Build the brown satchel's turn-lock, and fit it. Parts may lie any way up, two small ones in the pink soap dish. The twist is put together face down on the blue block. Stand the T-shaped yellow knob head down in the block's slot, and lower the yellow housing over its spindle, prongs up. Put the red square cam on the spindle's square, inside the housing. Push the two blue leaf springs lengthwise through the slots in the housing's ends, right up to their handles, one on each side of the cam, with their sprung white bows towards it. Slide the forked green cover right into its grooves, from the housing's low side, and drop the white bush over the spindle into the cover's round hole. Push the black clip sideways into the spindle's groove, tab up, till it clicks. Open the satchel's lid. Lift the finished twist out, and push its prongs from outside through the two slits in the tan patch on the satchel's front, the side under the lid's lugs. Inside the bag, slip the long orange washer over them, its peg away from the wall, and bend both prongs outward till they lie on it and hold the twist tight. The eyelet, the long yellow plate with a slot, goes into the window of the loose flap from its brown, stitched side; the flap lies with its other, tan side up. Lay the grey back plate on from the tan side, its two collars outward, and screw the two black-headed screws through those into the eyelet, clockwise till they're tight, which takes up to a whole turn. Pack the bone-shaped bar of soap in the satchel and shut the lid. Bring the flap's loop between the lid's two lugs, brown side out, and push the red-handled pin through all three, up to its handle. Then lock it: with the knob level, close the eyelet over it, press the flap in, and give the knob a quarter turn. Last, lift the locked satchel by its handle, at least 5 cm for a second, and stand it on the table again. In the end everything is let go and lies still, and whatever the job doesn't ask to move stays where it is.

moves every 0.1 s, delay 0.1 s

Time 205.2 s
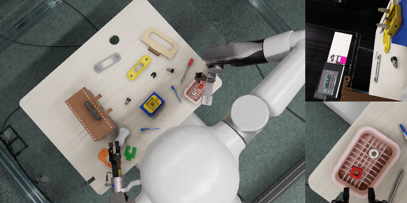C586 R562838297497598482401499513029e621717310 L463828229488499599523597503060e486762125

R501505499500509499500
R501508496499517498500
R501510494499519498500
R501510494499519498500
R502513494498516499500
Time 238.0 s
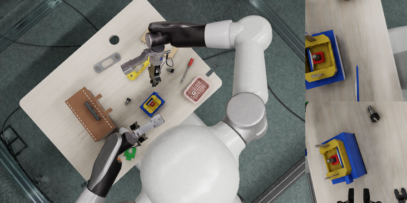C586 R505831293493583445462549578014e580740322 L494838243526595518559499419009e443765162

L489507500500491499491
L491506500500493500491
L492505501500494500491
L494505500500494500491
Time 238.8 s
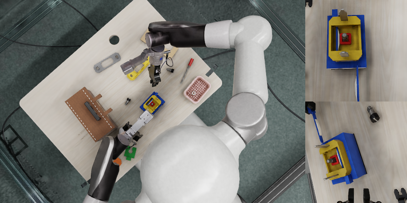C586 R505831293493583445462549579014e580740322 L486842244522595524574500432009e448766155

hold
hold
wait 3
L502501502501500500491
L503502504502500500491
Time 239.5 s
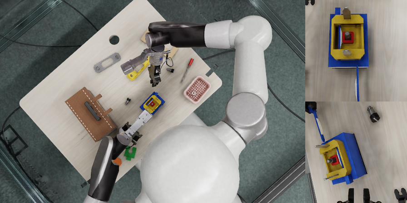C586 R505831293493583445462549578014e580740322 L486842244522594524575500434009e448767155

L503502503
hold
hold
hold
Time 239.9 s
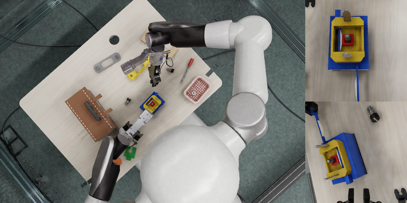C586 R505831293493583445462549578014e580740322 L487843245522594525575500434009e449767155

L499499501
L499499501
hold
hold
hold
hold
hold
L501500500
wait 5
L503500502
L504500504
L504500505
L504501505
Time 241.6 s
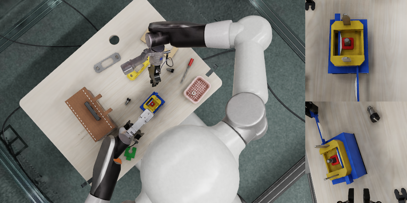C586 R505831293493583445462549578014e580740322 L488842246522594526575501433009e450768156

L503501503
hold
hold
hold
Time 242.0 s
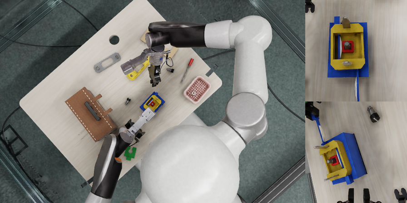C586 R505831293493583445462549578014e580740322 L489843247522594526575500433009e450769157

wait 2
L503500504
L507500508
L510499510
L510500510
L509500510
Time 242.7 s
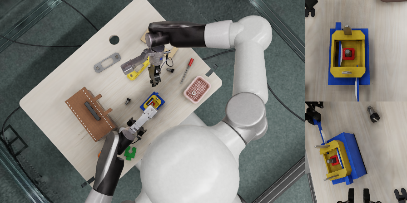C586 R505831293493583445462549578014e580740322 L491843250522594526575501434009e451771160

L510499511
L510499511
L510500511
L509500510
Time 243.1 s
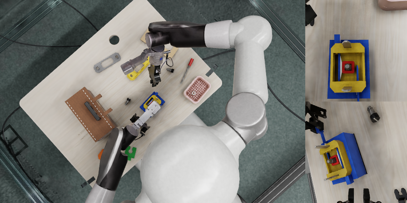C586 R505831293493583445462549578014e580740322 L495843254522594526575500434009e453773165

L508500510
L505500506e509506505
L504499505e509506503
L506500505
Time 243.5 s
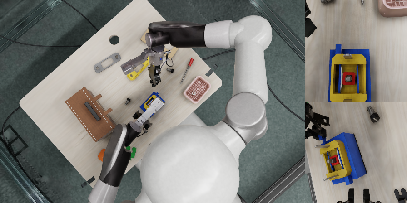C586 R505831293493583445462549578014e580740322 L498843257522594526574501433009e455775168

L505500505
L505500505
L505500506
L504500505
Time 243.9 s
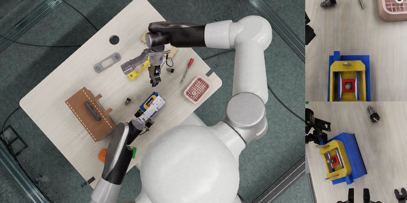C586 R505831293493583445462549578014e580740322 L500843259522594526575500433009e457776170

L502500502
hold
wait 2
L500500501500501500514
L500500501500501500505
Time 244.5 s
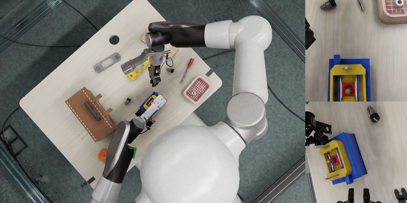C586 R505831293493583445462549578014e580740322 L500843260522594525575500433010e458777171

hold
hold
hold
hold
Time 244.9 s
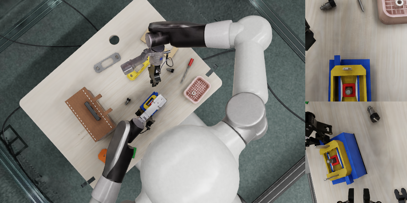C586 R505831293493583445462549578014e580740322 L500843260522594525574501433014e457776171

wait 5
L497489496
L495478493
L484475500500499499500
L475477508500498498500
L470479512500497498500
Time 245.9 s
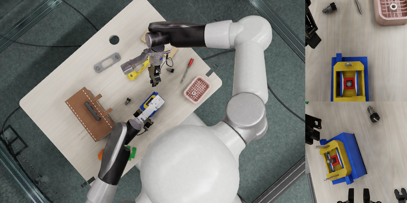C586 R505831293493583445462549578014e580740322 L498835259524594525574498433014e453774171

L470480513500497497500
L469482515499497497500
L466483517499497497500
L478489511
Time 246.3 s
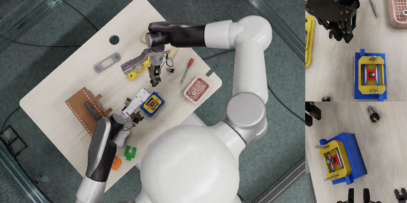C586 R505831293493583445462549578014e580740322 L487828264529593524576493436014e446770173

R495497487501496503521 L478489510500498499500
R490493474501492506521 L476486512499498496500
R488490465501489507515 L466482517500497497500
R492493479501493504500 L477489511
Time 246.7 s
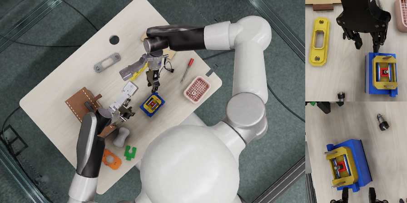C586 R503830287493583445454546576033e580741322 L478822269532592524577489437014e442766176

R492493479501494504500 L479489510500498498500e484484507
R489492475502492506500 L476486512499498496500e481480510
R487490466501489508500 L463482516499497498500
R492494479500493505500 L478489510
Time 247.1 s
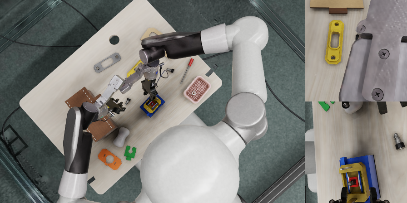C586 R499827277492584446443541571035e577742322 L469817273536590524578485439014e436760180

R492496479501494504500 L478489510500498498500
R490497473502492506500 L475486512499498497500e485478510
R488496464501489507500 L468482517499497497500e482472514
R494498478500493504500 L476489511
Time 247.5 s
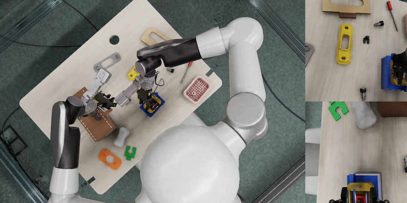C586 R495825267492584446433535565035e574743321 L460812278540589524579480441014e432754184

R493500477500493505500 L490496504
R490503471501492506500
R489503463501490507500 Le494490499
R489506464501490507500 Le493488499
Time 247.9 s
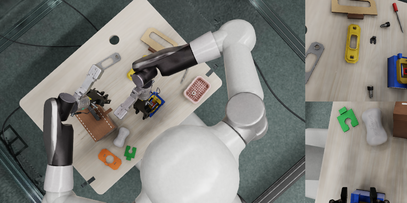C586 R492825257491584446424529558035e568746319 L456810280540588524579480442014e429750186

R490509464501490507500 L495500499
R490511465501490506500e482517487 L498500499
R490514467501491506500e483518486
R490515465500492506500
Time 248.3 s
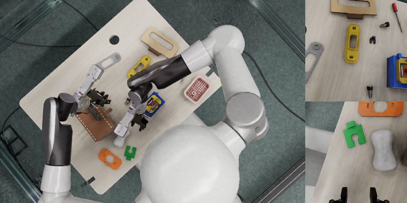C586 R487829243490584447414520548035e561751315 L456810280540589524579480442014e427747186

R491516467501492506500 Le495491500
R492517467501492506500 Le494490500
R492517468501492506500 L496499500
R493516470500492505500
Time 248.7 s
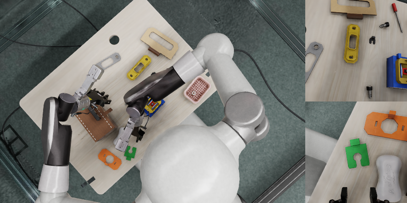C586 R483836231488584447408511538035e554757309 L456810280540589524579480442014e426745186

R495510480500495504500
R496508485501496503500
R495509486501496503500
R495508485500496503500
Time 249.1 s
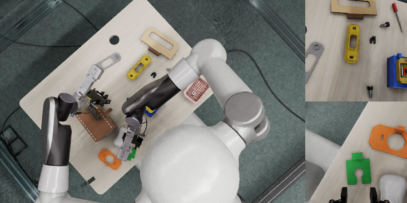C586 R481840223487584447405506531035e549760305 L456810280539589524579480442014e426745186

R497507488500497502500 Le496493500
R498506490501497502500 Le496492500
R498505492501498502500 L498500500
R498504493500498502500
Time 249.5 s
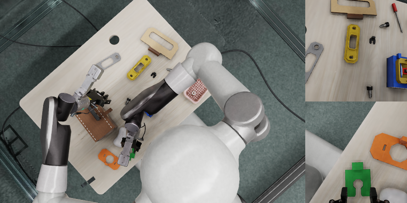C586 R480842218487583446404502527035e546761302 L456810280540589524579480442014e425743186

R498504494
R498504494500498501500
R498504494
R499502496
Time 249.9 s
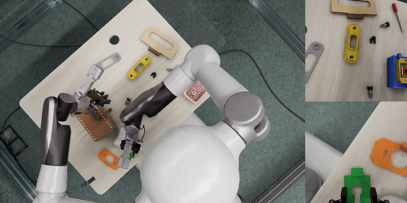C586 R479844216487583446403501525035e544762300 L456810280540589524579480442014e425743186

hold
hold
hold
R499507492
R498512486
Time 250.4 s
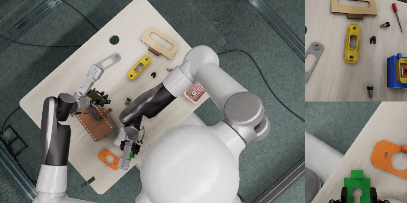C586 R478844215487583446403501524035e544763299 L456810280540589524579480442014e425743186

R499511484
R499510488
R498510491
R499509493
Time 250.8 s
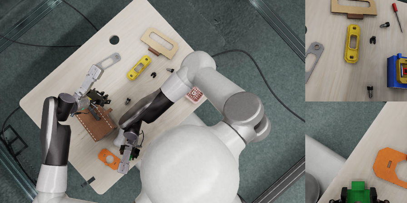C586 R478849210487583446403501524035e542765295 L456810280539589524579480442014e425743186

R499506495
R499505496
R499506496
R499506496
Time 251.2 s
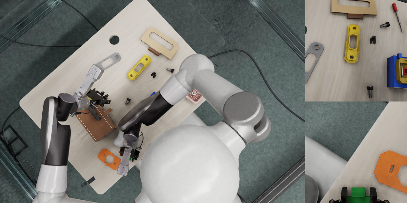C586 R477851208487583446403501524035e541766292 L456810280539589524579480442014e425743186

R499506495
R499505497e503506494
R500502498500500501465e504505496
R501500499500500500465
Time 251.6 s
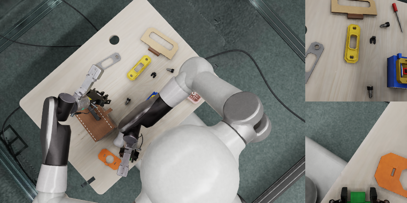C586 R477853206487583446403500524029e541768290 L456810280539589524579480442014e425743186

R500500501500500500477
R500500500500500500480
R500500500500500500480
R500500501500500500480
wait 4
R500489500
R500478500
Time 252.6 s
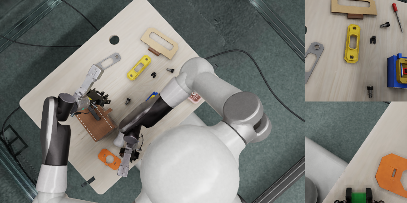C586 R477853206487583446403500524021e541768291 L456810280539589524579480442014e425743186

R508474510500493500490
R518477521501487500490
R522485530502484501490
R524489529502484501490
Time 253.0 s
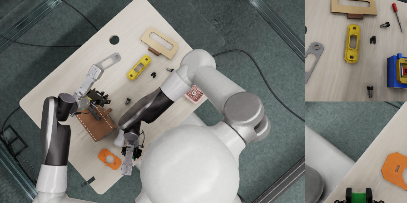C586 R482844210494583445401501512021e542763297 L456810280539589524579480442014e425743186

R516494521502489501490
R516493520501489501490
R522491523501486500490e507487515
R516493522502489500490
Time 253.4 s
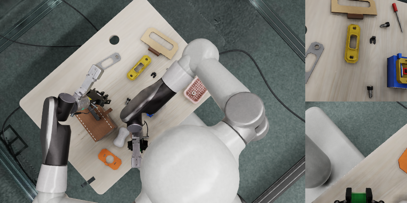C586 R491841219504584446400500493021e543756305 L456810280539589524579480442014e425743186

R516492520501489500490
R521491522501486501490
R516494520502490501490
R517493520501489500490
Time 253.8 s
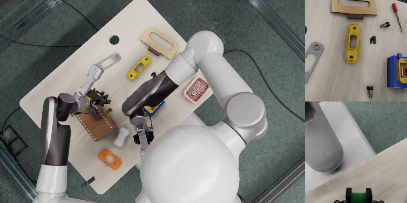C586 R498838227512585448403499476021e545751310 L456810280539589524579480442014e425743186

R522491523501485500490
R516494521502489500490
R516493520502489500490
R522491523501486500490
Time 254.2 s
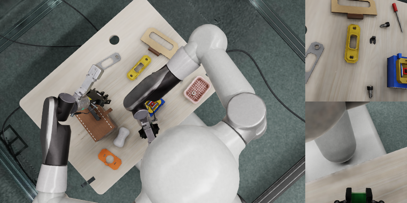C586 R506835235521585452409500459021e547746314 L456810280539589524579480442014e425743186

R516493520501490501490
R516494520501489501490
R523493523501485500490e499477509
R517495519501489500490e496476508
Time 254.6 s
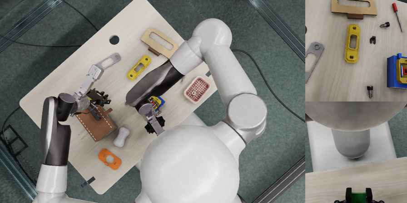C586 R514832242529586457418499443021e549741317 L456810280539589524579480442014e425743186

R515497521502490500490
R518498521502488500490
R517499519501489500490
R510507511500493500490e495490501
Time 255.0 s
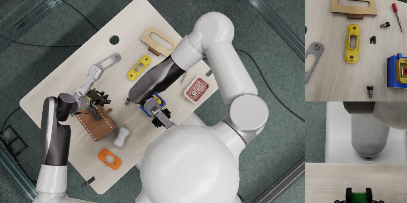C586 R521831250535586464428500431021e549734319 L456810280539589524579480442014e425743186

R505513507501497500490e491493498
R503513506
R502511503500498500490
R502509501
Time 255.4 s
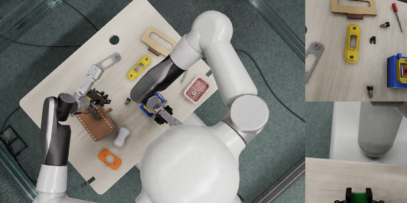C586 R523835254537587466431501427021e547733319 L456810280539589524579480442014e425743186

R502508500
R502508501500499500490e494498498
R502508501e493498498
R501507503501498500490
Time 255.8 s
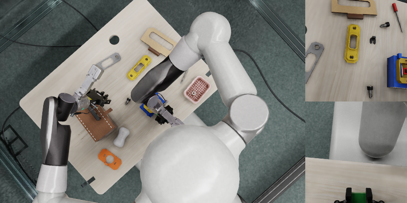C586 R524839254538586466433500426021e546734318 L456810280539589524579480442014e425743186

R500504502
hold
hold
hold
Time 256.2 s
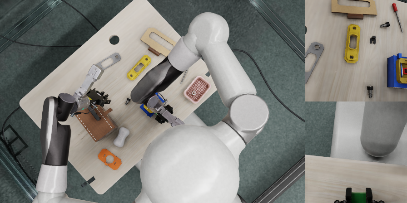C586 R524840255538587467434501425022e545734318 L456810280539589524579480442014e425743186

hold
R498501501
R497500502
R496500503499501500490
R495500503
R496500503
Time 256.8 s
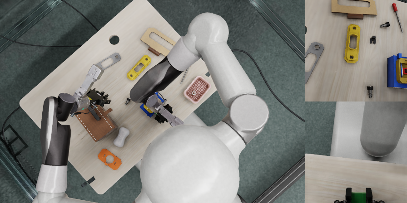C586 R523840255538586467433501425022e545734318 L456810280539589524579480442014e425743186

hold
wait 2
R499498500
R499498500
hold
